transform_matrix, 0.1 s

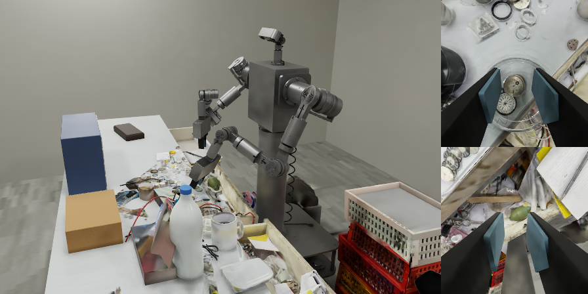R 312 -226 63, -1 0 -100, -62 -78 0, 25. L 461 147 26, 30 -36 -88, -77 -64 0, 37. Camera 905 1675 780, -32 -88 -34, -94 34 0
right matrix: 0.784 -0.620 -0.005 0.312 -0.620 -0.784 -0.001 -0.226 -0.003 0.004 -1.000 0.063; gripper: 0.025
left matrix: 0.569 -0.766 0.300 0.461 -0.677 -0.643 -0.358 0.147 0.467 0.001 -0.884 0.026; gripper: 0.037

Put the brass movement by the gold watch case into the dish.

right matrix: 0.788 -0.616 -0.004 0.311 -0.616 -0.788 0.003 -0.223 -0.005 0.001 -1.000 0.063; gripper: 0.024
left matrix: 0.574 -0.760 0.304 0.468 -0.668 -0.649 -0.363 0.140 0.473 0.005 -0.881 0.045; gripper: 0.036
